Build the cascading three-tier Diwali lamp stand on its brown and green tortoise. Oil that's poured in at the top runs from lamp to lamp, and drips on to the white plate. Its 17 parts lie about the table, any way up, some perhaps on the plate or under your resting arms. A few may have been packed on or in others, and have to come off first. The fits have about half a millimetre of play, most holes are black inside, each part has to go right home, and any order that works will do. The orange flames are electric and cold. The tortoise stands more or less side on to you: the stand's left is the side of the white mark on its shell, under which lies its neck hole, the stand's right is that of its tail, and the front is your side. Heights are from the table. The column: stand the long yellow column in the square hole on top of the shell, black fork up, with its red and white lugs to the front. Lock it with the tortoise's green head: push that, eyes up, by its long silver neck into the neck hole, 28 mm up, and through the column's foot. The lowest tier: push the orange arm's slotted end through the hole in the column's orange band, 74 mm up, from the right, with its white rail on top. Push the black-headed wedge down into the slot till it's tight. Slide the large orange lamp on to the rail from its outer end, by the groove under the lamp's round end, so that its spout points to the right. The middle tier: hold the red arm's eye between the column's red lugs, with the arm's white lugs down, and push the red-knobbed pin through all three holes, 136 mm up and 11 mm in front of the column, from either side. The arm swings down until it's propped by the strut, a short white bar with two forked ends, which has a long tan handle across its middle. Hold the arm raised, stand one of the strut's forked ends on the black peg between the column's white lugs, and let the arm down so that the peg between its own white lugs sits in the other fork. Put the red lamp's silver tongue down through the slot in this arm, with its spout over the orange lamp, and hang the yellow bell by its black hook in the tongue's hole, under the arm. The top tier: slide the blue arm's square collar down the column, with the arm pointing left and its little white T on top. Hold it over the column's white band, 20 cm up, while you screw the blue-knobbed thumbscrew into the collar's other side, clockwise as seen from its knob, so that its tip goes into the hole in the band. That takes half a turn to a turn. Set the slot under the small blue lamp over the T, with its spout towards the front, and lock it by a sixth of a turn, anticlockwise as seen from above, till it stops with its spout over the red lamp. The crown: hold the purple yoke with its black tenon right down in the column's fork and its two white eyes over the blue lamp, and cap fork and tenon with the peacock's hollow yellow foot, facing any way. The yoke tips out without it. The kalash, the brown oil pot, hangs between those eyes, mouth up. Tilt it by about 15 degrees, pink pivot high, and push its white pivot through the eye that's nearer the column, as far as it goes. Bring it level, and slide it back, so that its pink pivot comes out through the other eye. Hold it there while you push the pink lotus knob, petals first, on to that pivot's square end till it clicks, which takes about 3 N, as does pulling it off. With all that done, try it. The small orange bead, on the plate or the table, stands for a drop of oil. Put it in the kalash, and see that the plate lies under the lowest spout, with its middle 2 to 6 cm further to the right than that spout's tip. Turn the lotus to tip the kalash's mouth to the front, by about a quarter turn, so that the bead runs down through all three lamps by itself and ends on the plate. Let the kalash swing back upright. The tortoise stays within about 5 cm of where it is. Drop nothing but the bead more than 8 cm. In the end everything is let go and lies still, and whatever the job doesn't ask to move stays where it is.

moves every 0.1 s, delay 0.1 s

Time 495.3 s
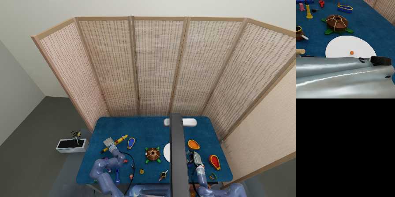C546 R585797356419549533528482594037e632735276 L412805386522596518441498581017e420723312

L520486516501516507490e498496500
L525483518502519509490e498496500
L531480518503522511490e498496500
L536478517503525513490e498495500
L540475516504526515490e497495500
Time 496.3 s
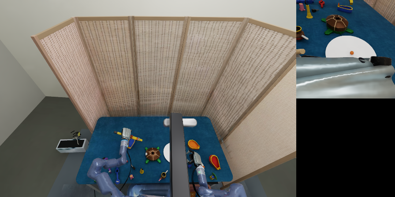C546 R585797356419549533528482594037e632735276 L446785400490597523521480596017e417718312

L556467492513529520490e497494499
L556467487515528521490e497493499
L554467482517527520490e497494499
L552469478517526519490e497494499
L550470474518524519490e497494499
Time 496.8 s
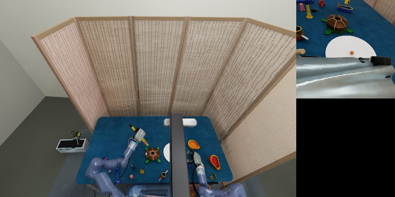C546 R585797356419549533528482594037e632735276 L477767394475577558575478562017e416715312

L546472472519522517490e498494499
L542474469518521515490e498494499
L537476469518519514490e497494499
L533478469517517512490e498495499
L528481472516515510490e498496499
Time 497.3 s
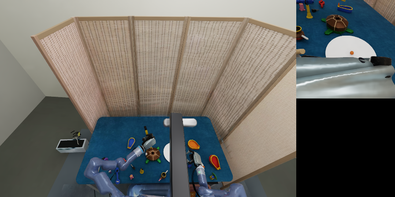C546 R585797356419549533528482594037e632735276 L499754379483547587597490524017e415712311

L522485475514513508490e498497499
L517488479511510506490e499497499
L511491484508507504490e499498499
L506495491505504502490e499499500
L502498497e500500500
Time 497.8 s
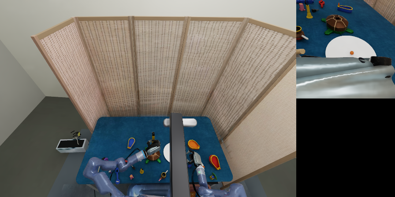C546 R585797356419549533528482594037e632735276 L509748369496527596600499504017e414711311

hold
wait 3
L499515500
L499530500
L500530499
L501524499
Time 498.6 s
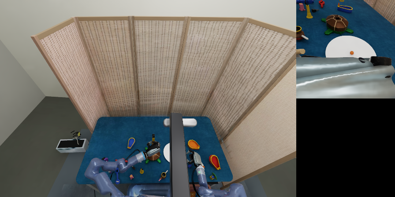C546 R585797356419549533528482594037e632735276 L508754369497526597600500504017e416716311

L500522500
L500522499
L500517499
L500513500
L500511500
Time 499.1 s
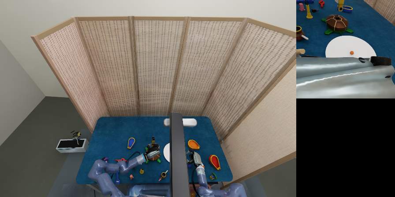C546 R585797356419549533528482594037e632735276 L509764369497526597600499504017e419723311

L500509500
L500508499
L500507500
L500507500
L500507500
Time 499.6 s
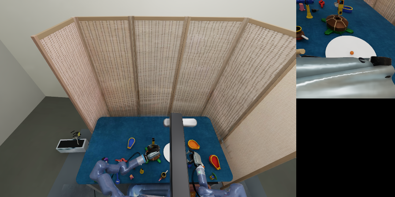C546 R585797356419549533528482594037e632735276 L509768369497525597600499504017e420726311

L500506499
L500504500
L499502500
hold
hold
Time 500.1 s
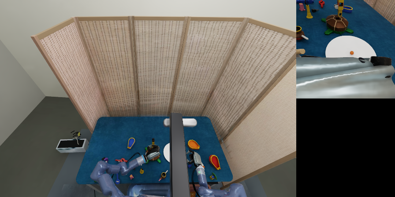C546 R585797356419549533528482594037e632735276 L509770369497526597600499504017e421727311

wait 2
L500501500499499500490
L500501501498499501490
L501501501
L501500501498500501490
L502501501
L501500501498500501490
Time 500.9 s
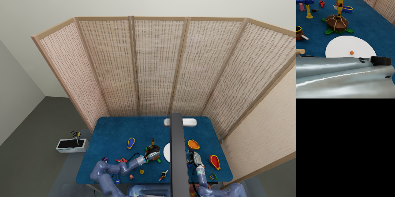C546 R585797356419549533528482594037e632735276 L509771369496528596600500504017e420727311

L501502501
L502502501498500501490
L502503501
L502504500
L501504500
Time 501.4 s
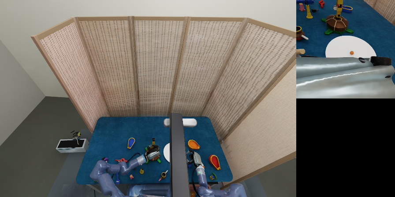C546 R585797356419549533528482594037e632735276 L509772369495531595600502505017e421726311

L501504499
L501503500
L501504500
L501505499
L501506499
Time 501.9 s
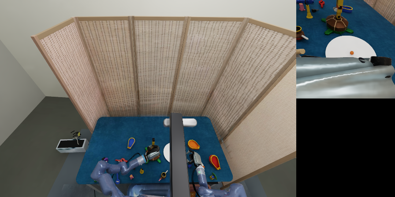C546 R585797356419549533528482594037e632735276 L509774369495530595600501504017e421727311

L501506499
L500508499
L500500500500500500490
hold
hold
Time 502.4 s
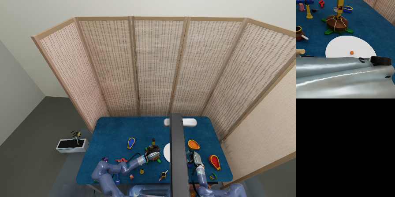C546 R585797356419549533528482594036e632735276 L509774369496529596600500504017e422729311

hold
hold
hold
L500501499499500501490
L500503499
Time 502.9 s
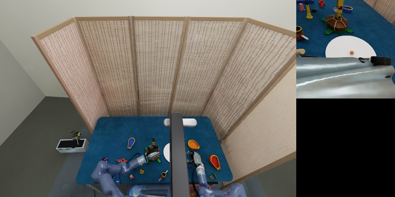C546 R585797356419549533528482594036e632735276 L509774369496529595600500504017e422728311

L500504500
L500507500
L500500500
L500500500500500500490
L500498501
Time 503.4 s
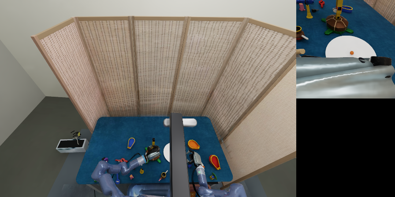C546 R585797356419549533528482594036e632735276 L509775369495530595600501504017e422728311

hold
hold
hold
L500500499
L500501498499501501490
L500504499
